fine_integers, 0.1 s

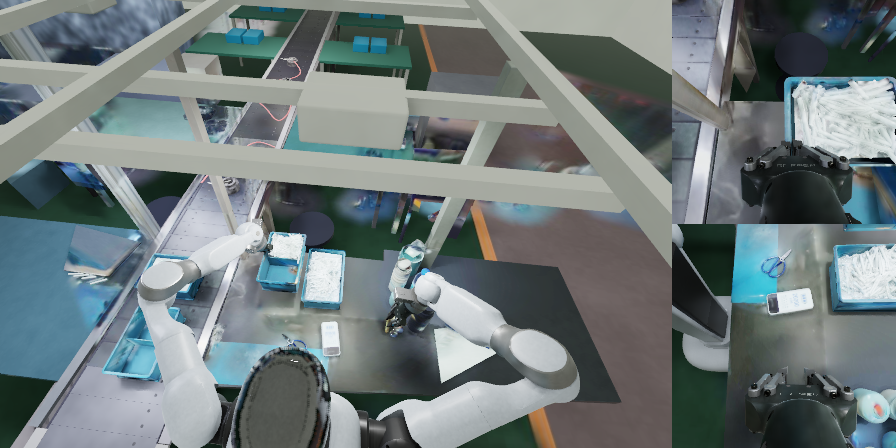R 400 -251 211, 0 31 -95, 100 2 1, 26. L 695 299 174, 41 -2 -91, 2 -100 3, 4. Camera -64 -66 1298, 65 5 -76, 10 -99 3
40016,-25146,21129,-20296,-20783,-3241,2571,69487,29879,17378,30492,388,6526,405

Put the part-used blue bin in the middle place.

40016,-25139,21128,-20301,-20790,-3222,2622,69543,30905,13352,30513,554,6447,0
